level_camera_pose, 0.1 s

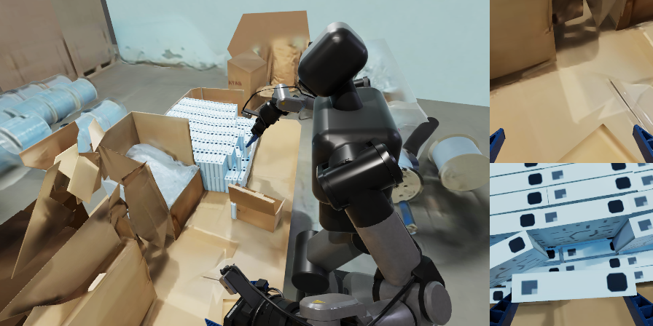R 26 724 1141, -51 85 11, 28 4 96, 84. L -50 670 328, -65 57 50, 60 -1 80, 101. Camera 909, 0 60 80, 100 0 0
R507681535449585511528504596084 L488667332435557550560499580101

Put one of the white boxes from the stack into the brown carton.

R516673530448585506517503598043
